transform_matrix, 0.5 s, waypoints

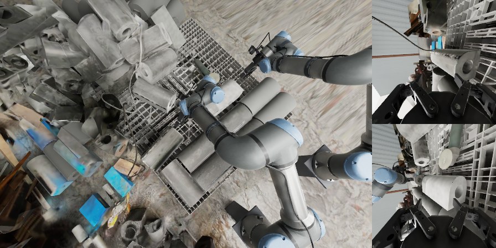R 659 -272 186, -2 84 -55, 1 -55 -84, 87. L 656 229 203, -22 90 -39, 8 -38 -92, 88. Camera 458 331 1204, 17 -14 -97, -61 -79 1
right matrix: 1.000 0.008 -0.022 0.659 0.023 -0.545 0.838 -0.272 -0.005 -0.838 -0.545 0.186; gripper: 0.087
left matrix: 0.972 0.082 -0.219 0.656 0.234 -0.378 0.896 0.229 -0.009 -0.922 -0.386 0.203; gripper: 0.088

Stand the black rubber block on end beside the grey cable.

right matrix: 1.000 0.008 -0.023 0.659 0.023 -0.545 0.838 -0.272 -0.006 -0.838 -0.545 0.186; gripper: 0.088
left matrix: 0.977 0.080 -0.200 0.655 0.215 -0.363 0.907 0.235 0.000 -0.928 -0.372 0.143
